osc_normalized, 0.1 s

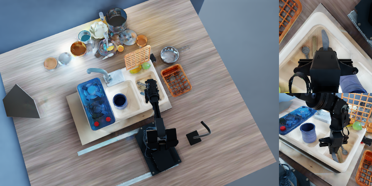R 193 -69 51, -7 2 -100, -67 74 6, 12. Camera -27 76 1131, 23 -9 -97, -41 -91 -1

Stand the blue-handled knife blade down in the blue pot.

[0.002, 0.037, 0.113, 0.047, -0.031, 0.040, 1.00]
